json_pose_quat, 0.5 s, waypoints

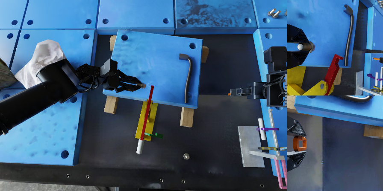R 334 -348 162, 21 1 -98, 1 -100 -1, 32. L 373 77 112, 4 -79 -61, -100 -6 1, 15. Camera 161 19 764, 24 4 -97, 4 -100 -4
{"right": {"position": [0.334, -0.348, 0.162], "rotation": [0.004, -0.994, -0.003, -0.105], "gripper": 0.032}, "left": {"position": [0.373, 0.077, 0.112], "rotation": [0.306, 0.655, -0.615, 0.316], "gripper": 0.015}}

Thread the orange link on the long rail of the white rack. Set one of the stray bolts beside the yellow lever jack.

{"right": {"position": [0.325, -0.467, 0.142], "rotation": [-0.001, -0.994, -0.008, -0.105], "gripper": 0.000}, "left": {"position": [0.381, 0.011, 0.092], "rotation": [0.314, 0.644, -0.617, 0.325], "gripper": 0.000}}
